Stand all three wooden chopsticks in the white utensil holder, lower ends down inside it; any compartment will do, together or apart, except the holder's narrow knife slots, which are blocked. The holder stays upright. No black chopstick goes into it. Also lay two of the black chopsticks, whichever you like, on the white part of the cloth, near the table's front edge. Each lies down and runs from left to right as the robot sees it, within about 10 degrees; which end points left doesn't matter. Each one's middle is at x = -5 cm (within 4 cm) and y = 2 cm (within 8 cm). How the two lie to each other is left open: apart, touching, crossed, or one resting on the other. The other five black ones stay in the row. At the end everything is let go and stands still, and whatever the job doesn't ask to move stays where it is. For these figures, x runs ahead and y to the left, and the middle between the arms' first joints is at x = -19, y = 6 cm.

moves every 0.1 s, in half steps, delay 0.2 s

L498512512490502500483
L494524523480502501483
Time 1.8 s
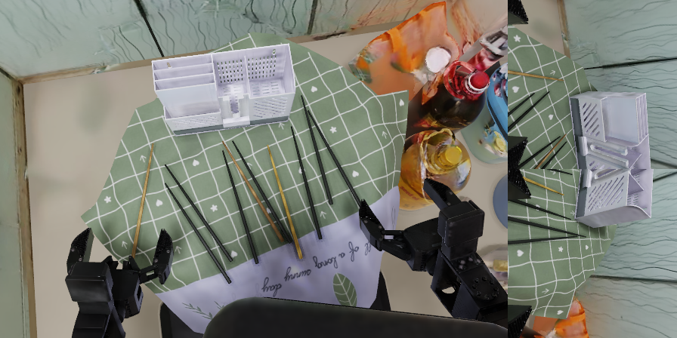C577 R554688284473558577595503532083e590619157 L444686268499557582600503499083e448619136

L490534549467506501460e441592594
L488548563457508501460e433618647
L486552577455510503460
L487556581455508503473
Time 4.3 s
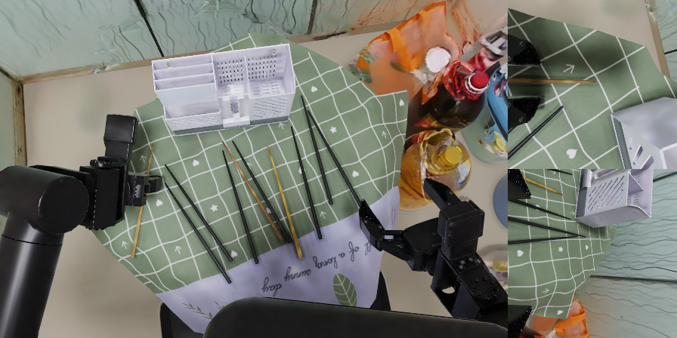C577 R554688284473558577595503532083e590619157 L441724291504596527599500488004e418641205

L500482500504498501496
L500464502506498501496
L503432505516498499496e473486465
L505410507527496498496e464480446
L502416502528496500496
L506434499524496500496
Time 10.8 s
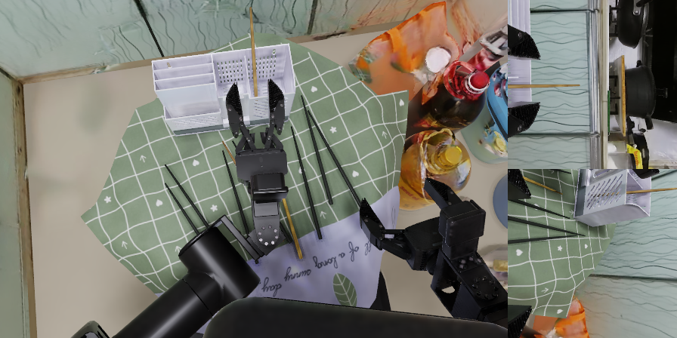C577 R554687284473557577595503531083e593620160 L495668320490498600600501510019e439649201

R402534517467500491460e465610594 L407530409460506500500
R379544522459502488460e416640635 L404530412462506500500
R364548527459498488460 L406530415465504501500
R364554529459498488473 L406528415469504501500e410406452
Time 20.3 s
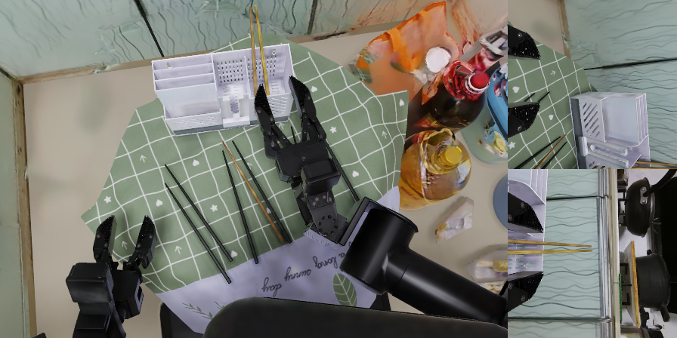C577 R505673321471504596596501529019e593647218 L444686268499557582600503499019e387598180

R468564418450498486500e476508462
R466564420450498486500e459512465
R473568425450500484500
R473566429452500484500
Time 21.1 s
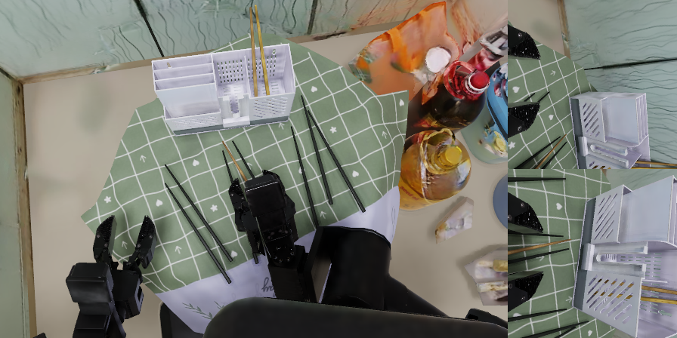C577 R493704283480576561595501531019e580650208 L444686268499557582600503499019e387598180

R487552455468500487500e458506534
R492536474479500491500
R494518485488500496500
R498506498
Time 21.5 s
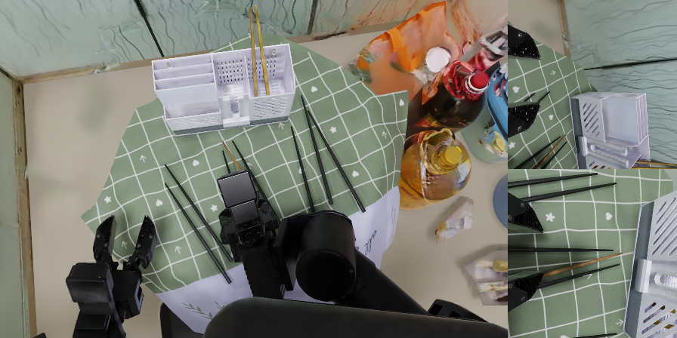C577 R490714273487590541595500531019e570651210 L444686268499557582600503499019e387598180

R503500505
hold
hold
R498516510
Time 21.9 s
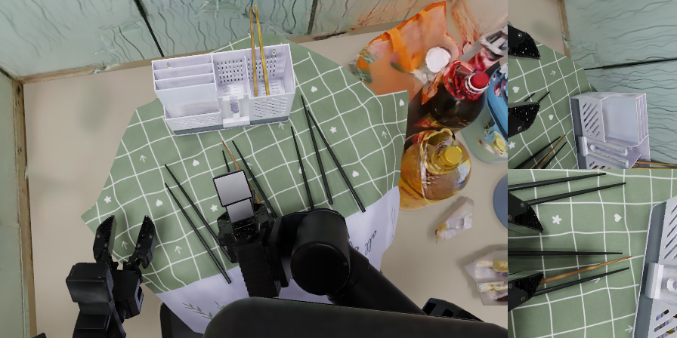C577 R490715273487591539595500530019e568651211 L444686268499557582600503499019e387598180

R497534520
R499536518
R500532510e520500542
R500524502e524500542
R503518505
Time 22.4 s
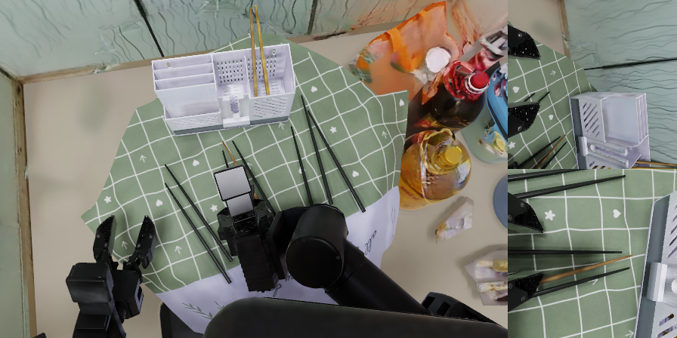C577 R489720275487591539595501530019e568651213 L444686268499557582600503499019e387598180

R496506497500498500480
R500502498500498500480
R500500500500500500486
R500500500500500500495
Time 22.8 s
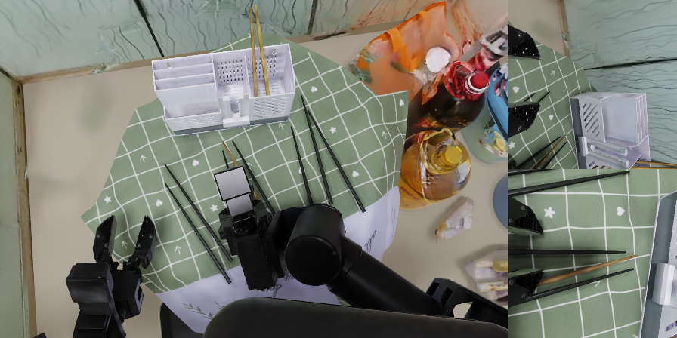C577 R489723276487591539595500530006e571651218 L444686268499557582600503499019e387598180

R500500500500500500495
R500500500500500500495
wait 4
R503480494500492500495
R508462489500484500495
R519456483502464500495
R526460476502448500495e575486554
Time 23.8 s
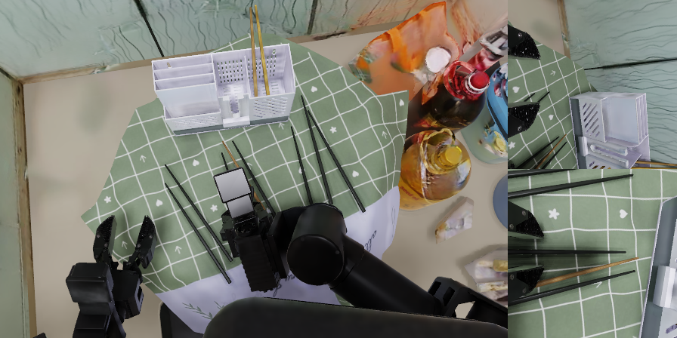C577 R490721274486592538594500534006e573651219 L444686268499557582600503499019e387598180

R531474470502440500495e583478566
R527482468504440501495
R530490464502440500495
R528490462502440500495
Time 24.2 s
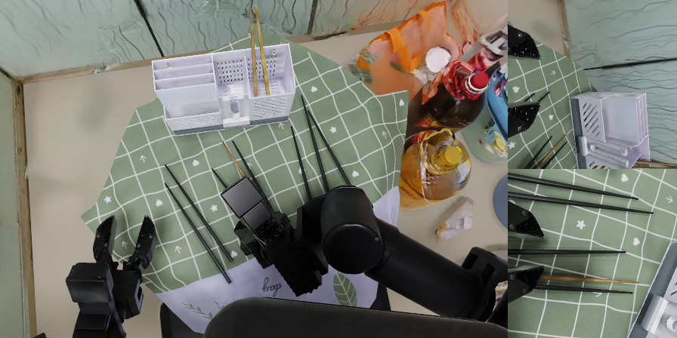C577 R495716268474592530576501565006e586648228 L444686268499557582600503499019e387598180

R534492463504440501495
R535492455502438500495
R547496443502438498495
R552500437502440500495
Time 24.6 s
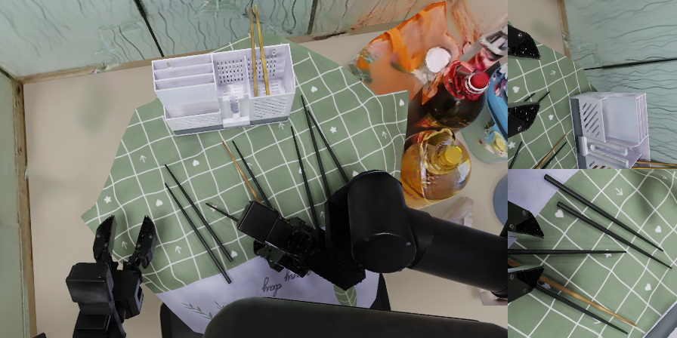C577 R502715260463591517543501590006e599640240 L444686268499557582600503499019e387598180

R561504420500440500495
R564506417500442500495
R552506427498456500495
R539504445498470500495
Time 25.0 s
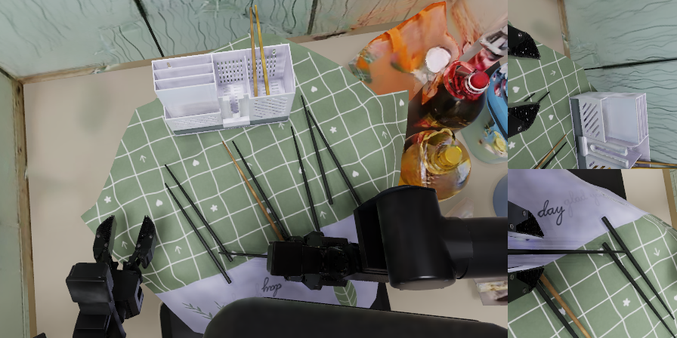C577 R513715248459591502502499600006e611628251 L444686268499557582600503499019e387598180

R517500470498484500495
R506498487
R498498498
R499498496
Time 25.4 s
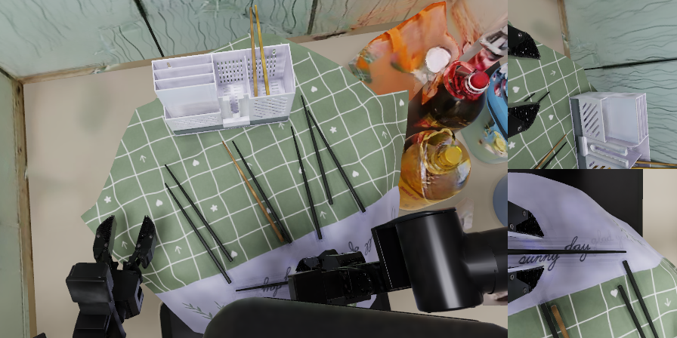C577 R520716240460591493484500599006e615621254 L444686268499557582600503499019e387598180

R499498496
R499498496
R499498496
R499498496
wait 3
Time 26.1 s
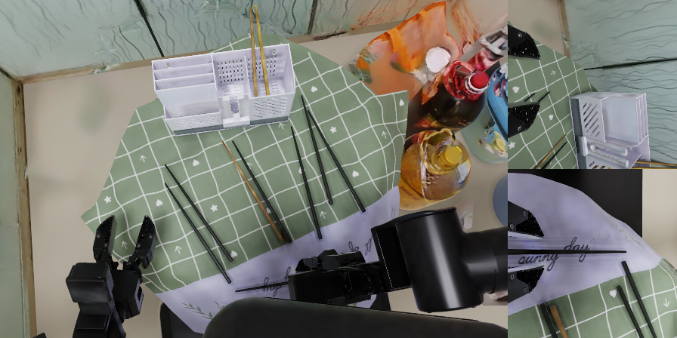C577 R520716240460591493484500599006e615621254 L444686268499557582600503499019e387598180

hold
R500516500
R500532498
R502534498
R503528496
R500518500500500500515
R502510500500500500515
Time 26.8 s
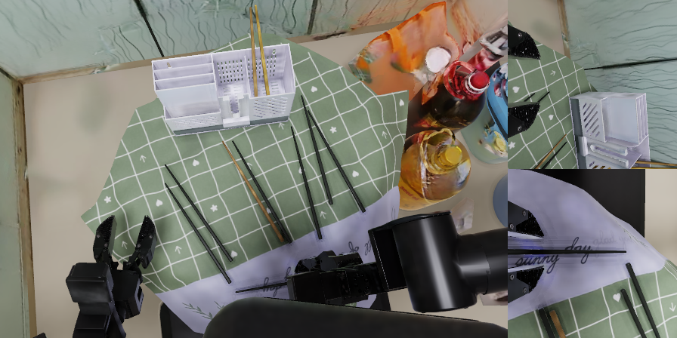C577 R519721239460591493483500599006e614622254 L444686268499557582600503499019e387598180

R502504500500502500513
R500504500500502500506
R500502502
R499502504
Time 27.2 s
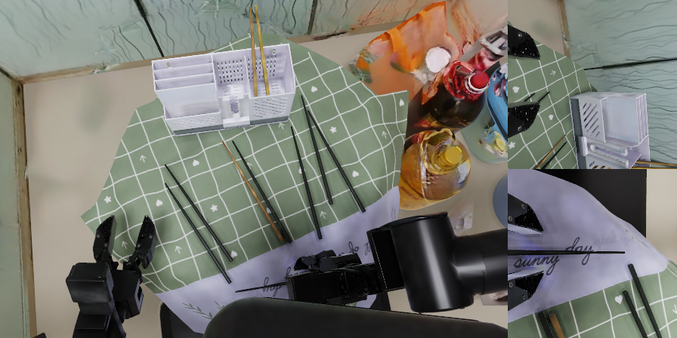C577 R519722239460591493483500599018e614623253 L444686268499557582600503499019e387598180

R499500504
R499500504
R499502504
R499502504
R499500504
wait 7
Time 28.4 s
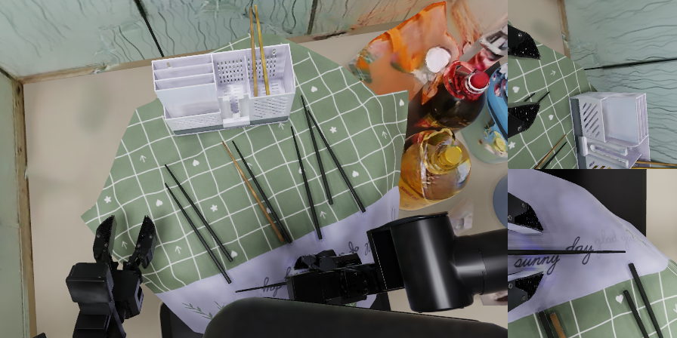C577 R519722239460591493484500599019e614623254 L444686268499557582600503499019e387598180

hold
R496486510500498500500
R491468517500496500500
R471456554502488500500
R455452582502482500500
R438470614506480503500
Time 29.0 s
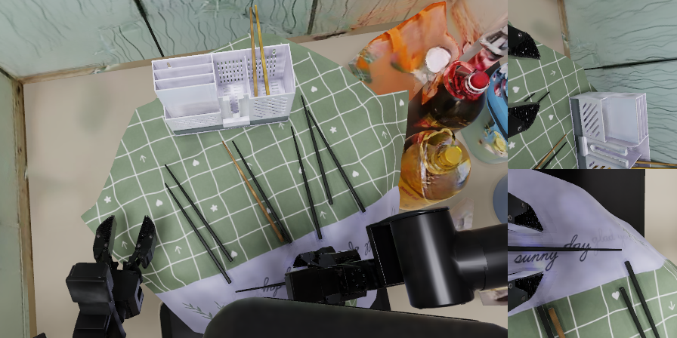C577 R518718242461591490480502598019e612621258 L444686268499557582600503499019e387598180

R438494624504478501500
R442508627504478499500
R444510627504478499500e431486550
R447510619502478498500e431492540
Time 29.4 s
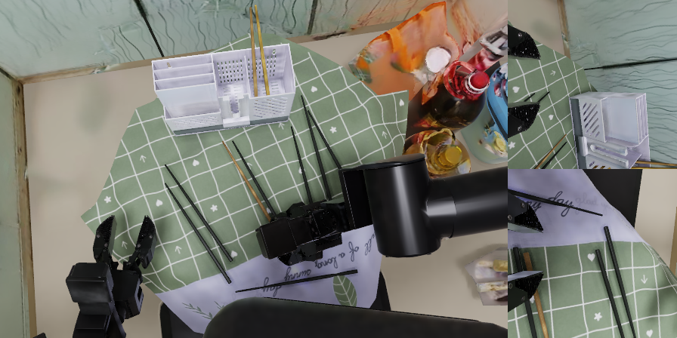C577 R505714263461591484464501593019e601617269 L444686268499557582600503499019e387598180

R448508615502480498500
R459506593504486499500
R475506567502492498500
R493508529
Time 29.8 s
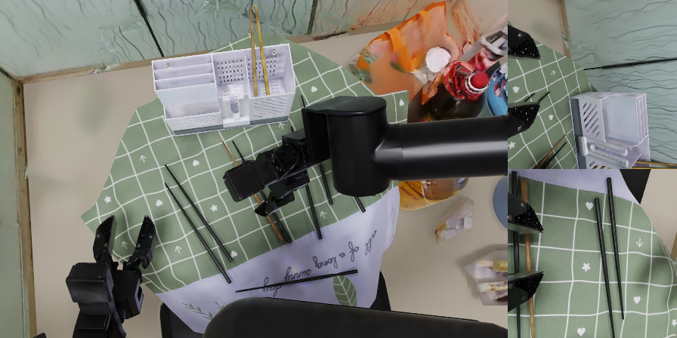C577 R495715282463591480452500588019e590616277 L444686268499557582600503499019e387598180

R500504514
R504502503
hold
hold
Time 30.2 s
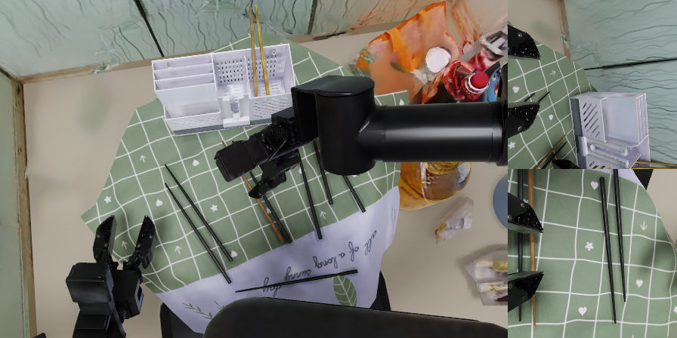C577 R492716288464591479450500587019e585615279 L444686268499557582600503499019e387598180

R502510500
R504520501
R504528501
R504530499
R504524499
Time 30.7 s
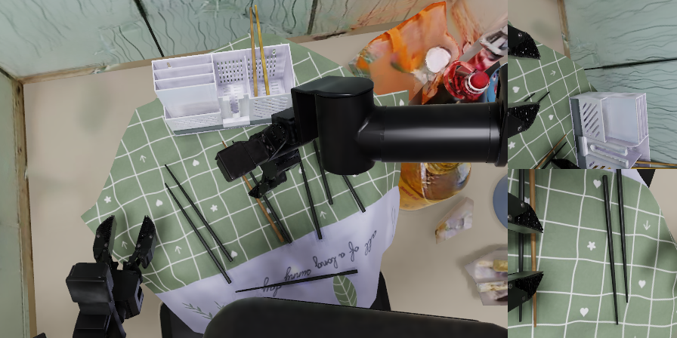C577 R493719288465591479450500586019e584616278 L444686268499557582600503499019e387598180

R504520499
R504512501
R504508501
R510506504
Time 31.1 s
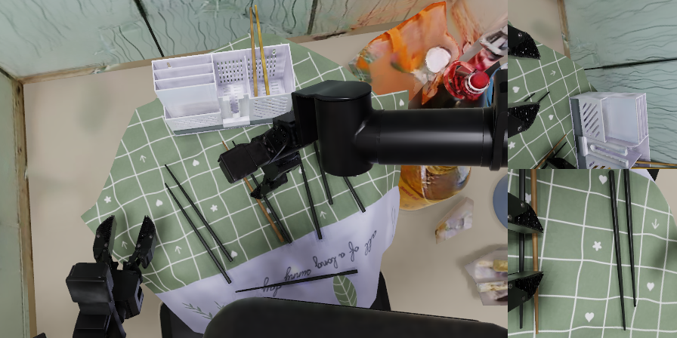C577 R493722289465591479450500587019e583617277 L444686268499557582600503499019e387598180

R515506506
R521506509
R526506512
R526506512
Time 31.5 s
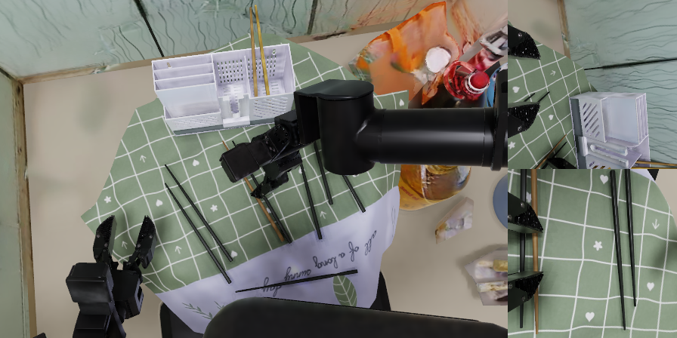C577 R494722289464591479449500586020e584617277 L444686268499557582600503499019e387598180

R523506510
R508502503
R504500503
hold
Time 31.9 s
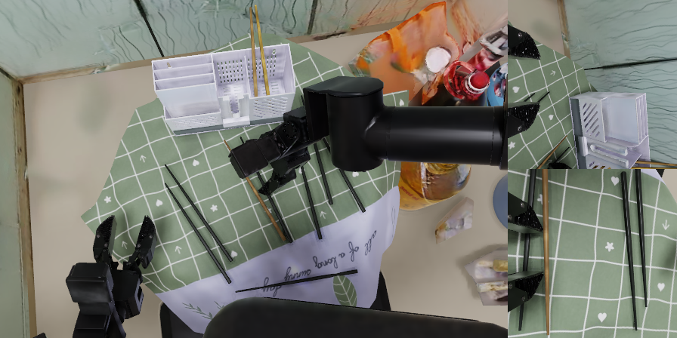C577 R498723291465591479450500587020e586617277 L444686268499557582600503499019e387598180

hold
R502480502500504498500
R500460502500510498500
R490448502500530498500
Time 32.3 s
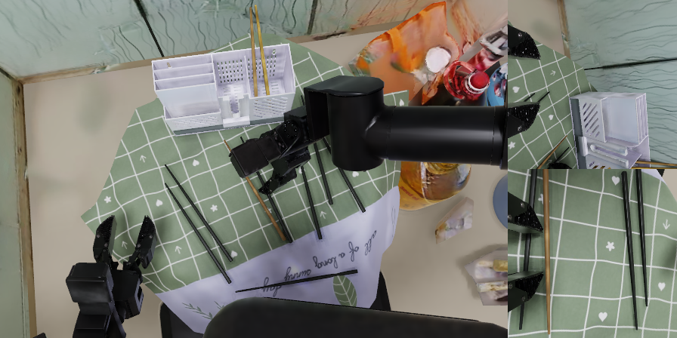C577 R499722291466592480451501587020e587616277 L444686268499557582600503499019e387598180

R483452503500548498500
R480472497498554498500
R482490497498556498500
R482498497497556495500
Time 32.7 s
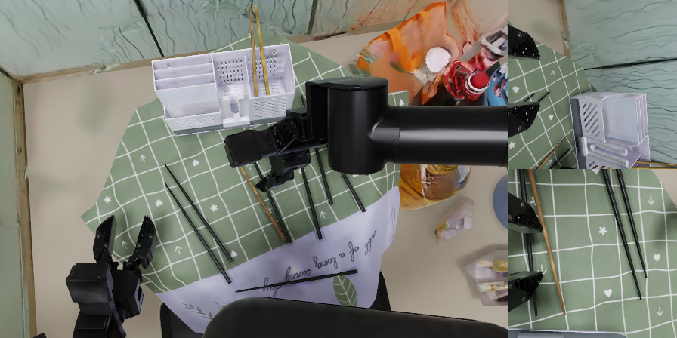C577 R497715292464593489474501596020e588617276 L444686268499557582600503499019e387598180

R480498497496556497500
R480498499498558498500e462580433
R486500498496558497500e451582422
R483500493494558497500
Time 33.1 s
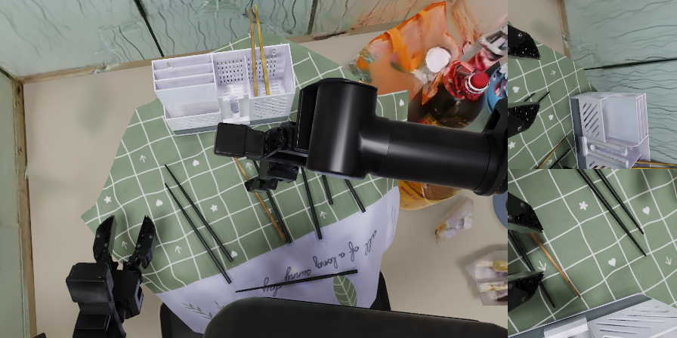C577 R494715294466594506519500598020e582630266 L444686268499557582600503499019e387598180

R488504498494560497500
R489506494494560499500
R493508493492560497500e432536427
R494508497493558495500
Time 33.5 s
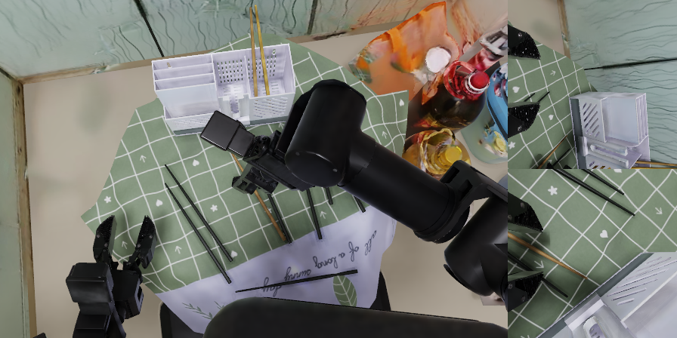C577 R491714294473595518556500583020e569643250 L444686268499557582600503499019e387598180

R494508499495556495500
R495508495496542499500
R504510499496528497500
R501504496498512498500
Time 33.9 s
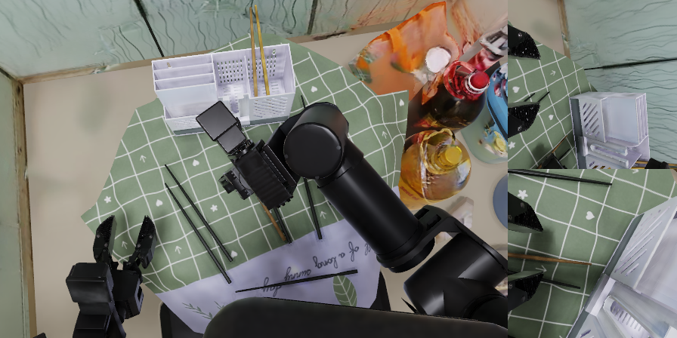C577 R489714294483596523580500559020e560647241 L444686268499557582600503499019e387598180

R501504496
hold
hold
hold
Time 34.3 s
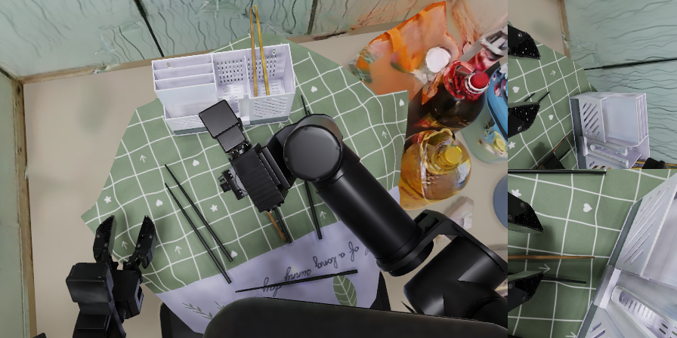C577 R489715294486596524585500552020e560647240 L444686268499557582600503499019e387598180

R498518510
R499534518
R505536517
R505530509e523490532
R501522504e525490532
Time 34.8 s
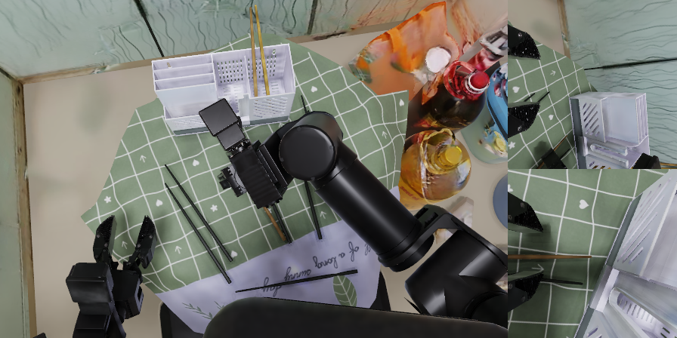C577 R489720296485596524585500552020e561646243 L444686268499557582600503499019e387598180

R507518505
R500508500500500500480
R500504498500502500480
R502502500500502500486
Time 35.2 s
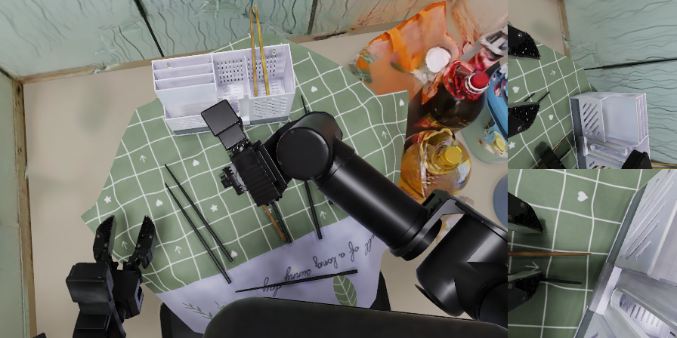C577 R489723297486596524585500552017e564645247 L444686268499557582600503499019e387598180

hold
hold
hold
R503482496502500500496
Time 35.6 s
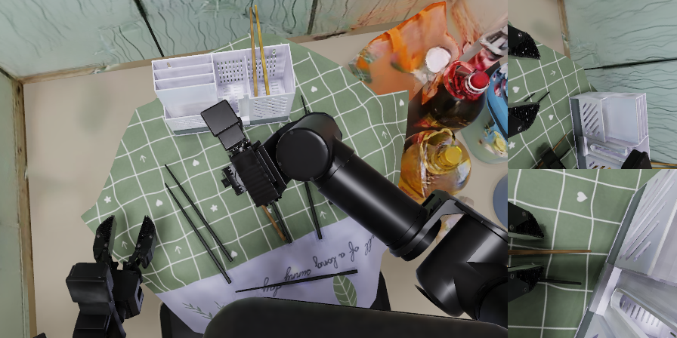C577 R489723297485596524586500552005e565645246 L444686268499557582600503499019e387598180

R503464494506500503496
R496430487515502508496e541508482
R497408483523506510496e553512470
R493414479527504510496
R488428474524502514496
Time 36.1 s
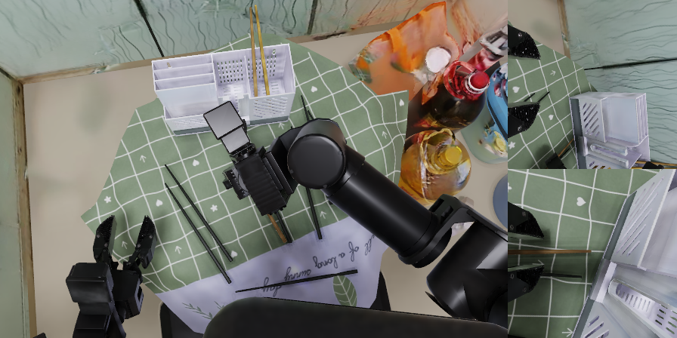C577 R490714296484594531587498549004e569646244 L444686268499557582600503499019e387598180

R495462483513500508496
R496484489
R498496498
hold
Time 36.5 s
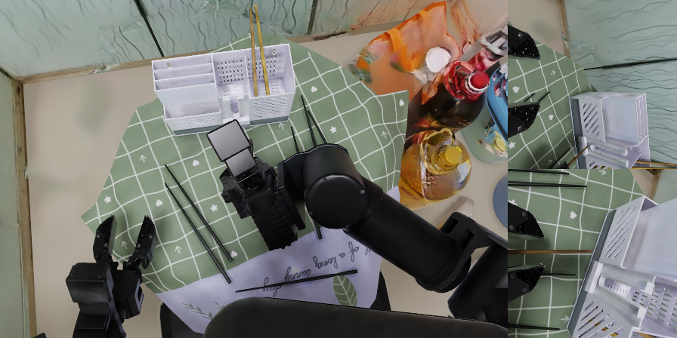C577 R489703293480588543588497548004e575648237 L444686268499557582600503499019e387598180

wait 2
R500470502512502504496
R501440506521504507496
R501400508534508515496
R500374512546510519496
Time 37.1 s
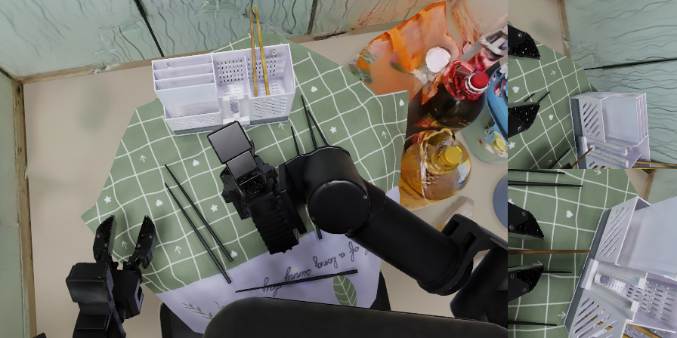C577 R489699293479585548588496546004e577648236 L444686268499557582600503499019e387598180

R500362510549508522496
R500362510547508522496
R510366528547508522496e534496477
R514372541547508522496e531494483
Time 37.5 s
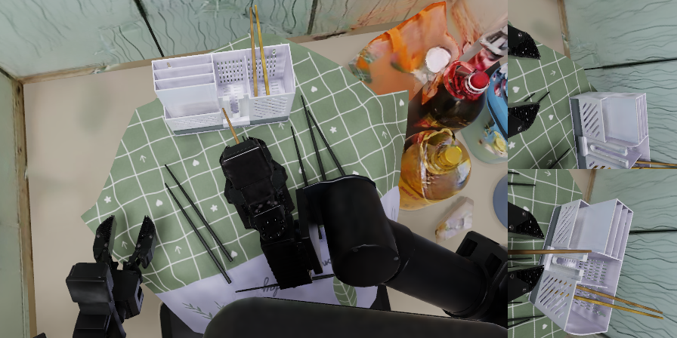C577 R491671298474559577593493536004e585648231 L444686268499557582600503499019e387598180

R525388559546508519496
R529396571546508519496
R537406587544510517496
R540418595542510517496
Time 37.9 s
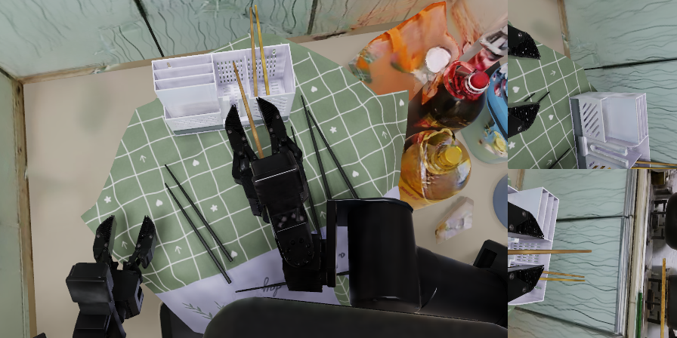C577 R495650308473530592595495529004e592646230 L444686268499557582600503499019e387598180

R545440604538508514496
R550456609537508512496e508494511
R541478587525508508496e495500503
R533496564515508506496
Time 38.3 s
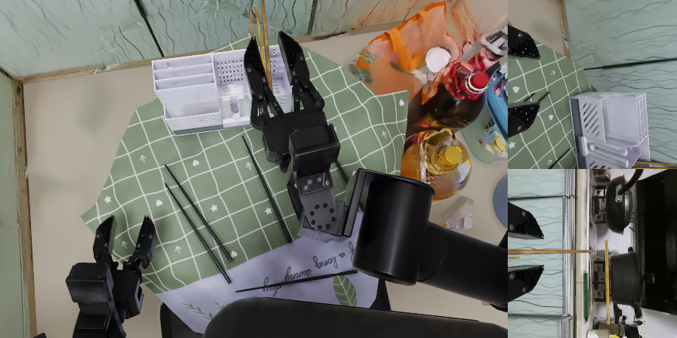C577 R503632330477494597597500523004e597643235 L444686268499557582600503499019e387598180

R515500533508504503496
R508500515
R501496504
R502496502
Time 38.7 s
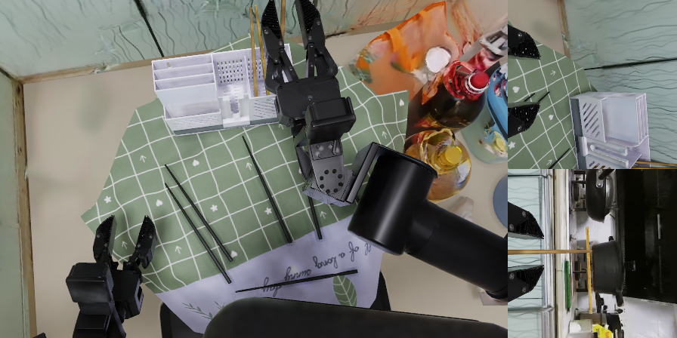C577 R507632337480488597598501520004e597643235 L444686268499557582600503499019e387598180

R502496502
R502498502
R502498502
R502498502
R502498502
R502498502
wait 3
R500526498
R501552494
R500592488
R500610484
R501618482
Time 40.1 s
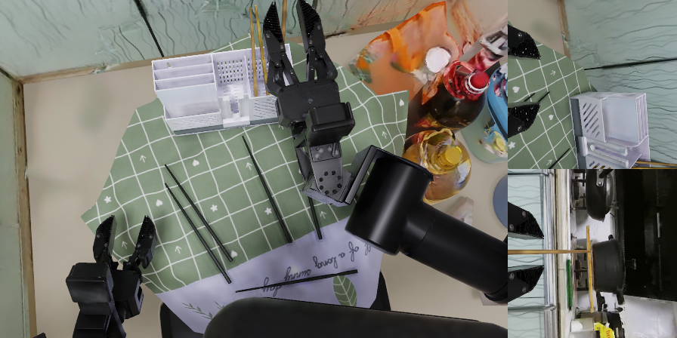C577 R508639337481486597598502520004e595644233 L444686268499557582600503499019e387598180

R500614484e467518466
R500590486e468516473
R505572491
R505546495
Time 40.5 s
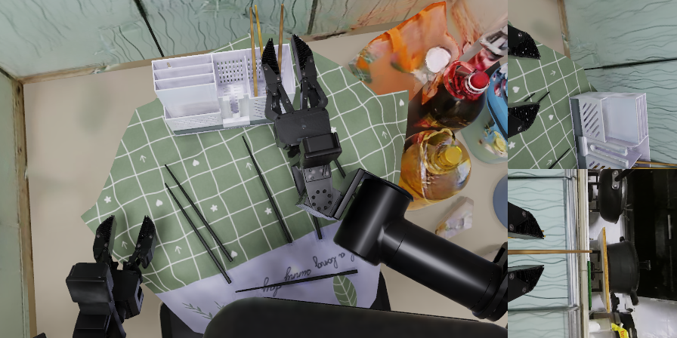C577 R507657335480487597598501521004e591647229 L444686268499557582600503499019e387598180

R501536494
R497522495500500500514
R497514495500500500511
R497506495500498498509
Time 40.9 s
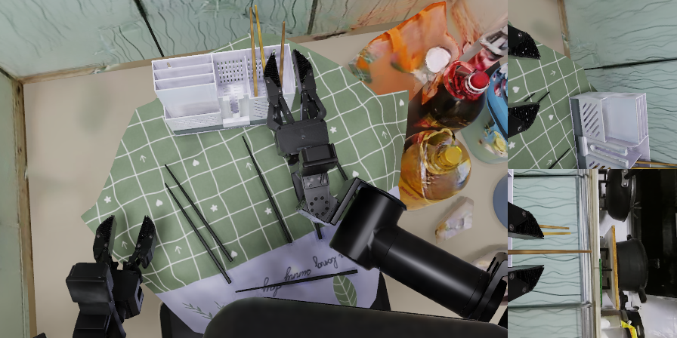C577 R508666334481487597598501520005e588648227 L444686268499557582600503499019e387598180

R496502497
hold
R496500497
R496500497
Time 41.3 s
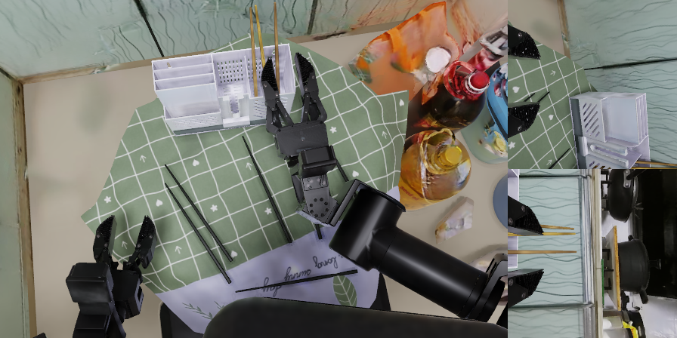C577 R508667334480487597598501520014e587648227 L444686268499557582600503499019e387598180

R496500497
R496500497
R496500497
hold
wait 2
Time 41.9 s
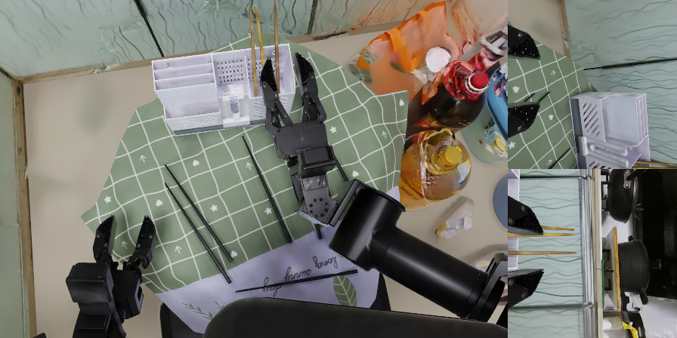C577 R508667334480487597598501520014e588648227 L444686268499557582600503499019e387598180

hold
R504500474492500499500
R508502449484498496500
R505520414467494491500
R502536395455492487500
R493550402451492488500
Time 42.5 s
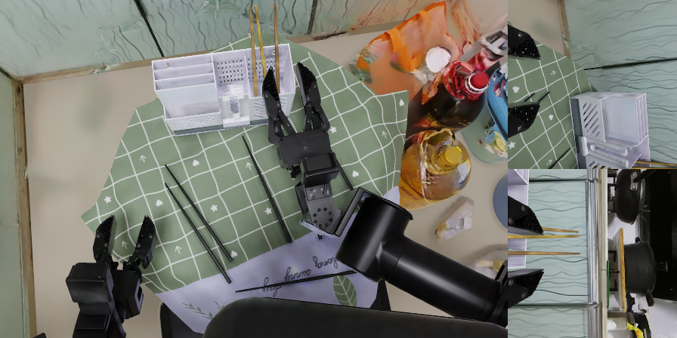C577 R510670325479500598598498521014e594646223 L444686268499557582600503499019e387598180

R488564421449492488500e518492464
R488570433450492486500e502500474
R491570438450494484500
R491568442452494484500
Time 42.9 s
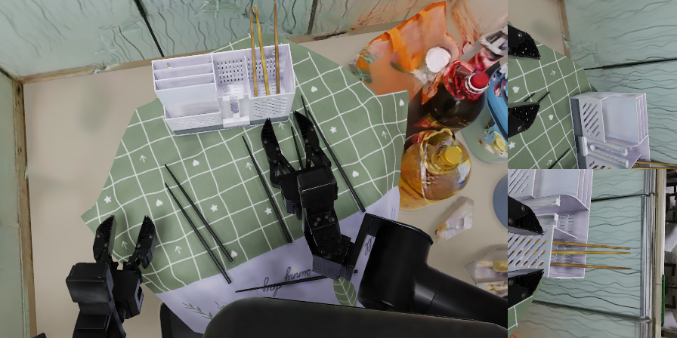C577 R508682309475533591596497528014e601644217 L444686268499557582600503499019e387598180

R491570444452492484500
R494570448452494484505
R494570450452494484505
R495570453454494485505
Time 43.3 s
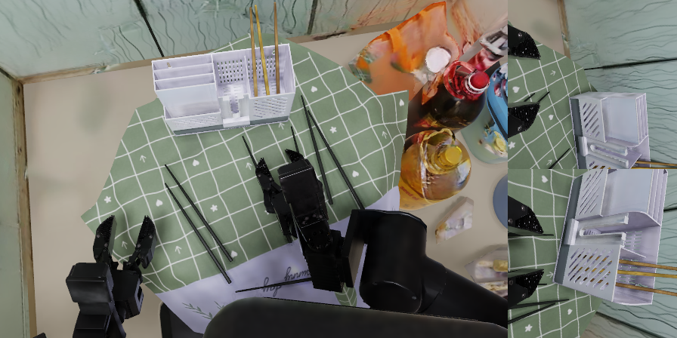C577 R506699293476570567593498535015e596646217 L444686268499557582600503499019e387598180

R497568457456494483500
R499552469468496487500e447512516
R501538482477500492500
R504522490488502496500
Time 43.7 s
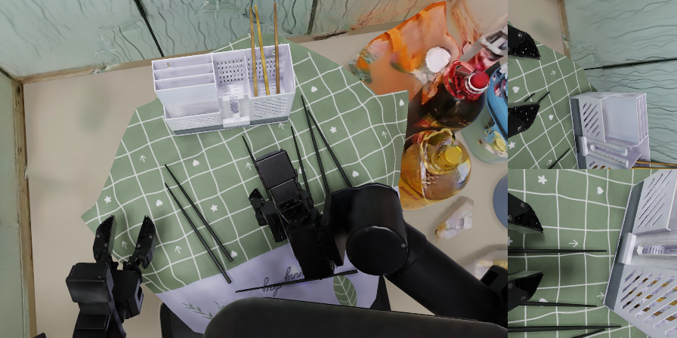C577 R503712283481589542591500541019e586649220 L444686268499557582600503499019e387598180

R502508498
hold
hold
hold
